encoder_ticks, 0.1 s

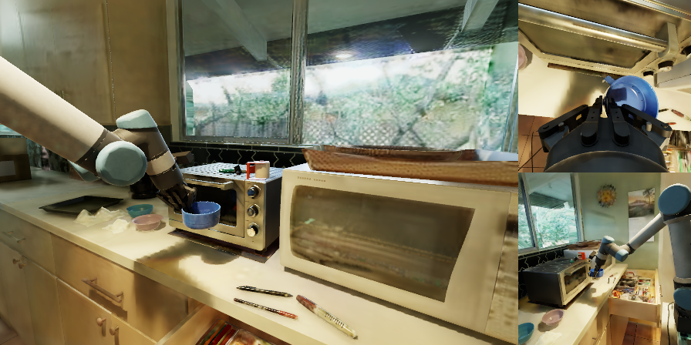R joints -197 -79 118 -156 -87 -27, 604 -36 166, 45 -8 -89, 14 -98 16, 10. Camera 119 -543 394, 86 48 -16, 48 -87 2
-198,1150,3389,274,1059,1743,10

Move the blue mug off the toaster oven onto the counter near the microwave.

-250,1287,3441,91,1082,1697,0
